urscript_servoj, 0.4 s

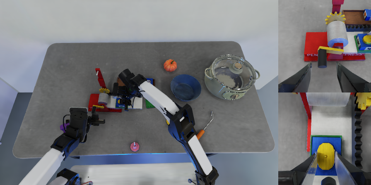R joints 41 138 128 -60 -17 -45, 395 84 74, 2 42 -91, 100 -6 0, 25. L joints -23 54 34 -18 -15 -11, 299 227 143, 76 -5 -65, -6 -100 1, 36. Camera -2 3 914, 47 -1 -88, -3 -100 0
servoj([0.7121, 2.4171, 2.2278, -1.0516, -0.2955, -0.7846]) # right
rq_move(183) # right
servoj([-0.3937, 0.9339, 0.5847, -0.3134, -0.2604, -0.2007]) # left
rq_move(150) # left

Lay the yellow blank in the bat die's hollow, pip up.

servoj([0.7127, 2.4015, 2.1959, -1.0215, -0.2879, -0.7776]) # right
rq_move(144) # right
